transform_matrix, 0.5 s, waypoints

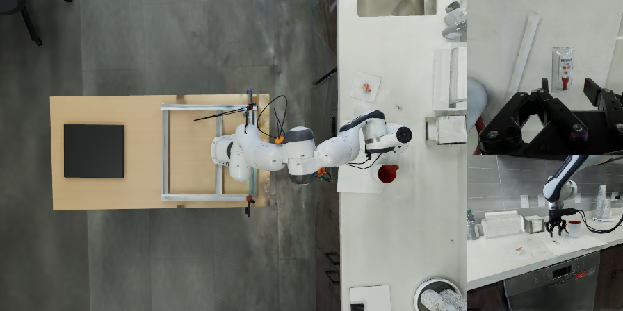R 644 80 53, 2 -2 -100, 3 100 -2, 54. Camera -43 43 2008, 0 -3 -100, 100 2 0
matrix: -0.999 0.026 0.019 0.644 0.026 1.000 -0.016 0.080 -0.019 -0.015 -1.000 0.053; gripper: 0.054

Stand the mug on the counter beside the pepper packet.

matrix: -0.997 -0.035 0.067 0.654 -0.036 0.999 -0.013 0.031 -0.067 -0.016 -0.998 0.156; gripper: 0.046
